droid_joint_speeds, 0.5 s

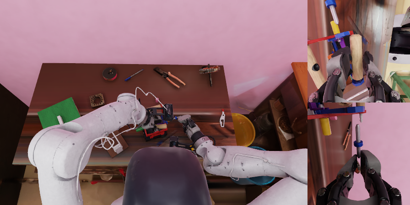R joints 45 -42 -69 -133 -82 35 36, 455 -136 192, 85 45 -27, 28 5 96, 5. L joints 122 90 -116 -96 -25 -36 -2, 413 -19 192, 3 -49 -87, -100 -4 -1, 21. Camera 78 14 1111, 45 -2 -90, -1 -100 1

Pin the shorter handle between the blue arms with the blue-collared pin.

[0.00, 0.00, 0.00, 0.00, 0.00, 0.00, 0.00, 1.00, -0.06, -0.01, 0.02, -0.13, -0.18, 0.18, -0.03, 1.00]
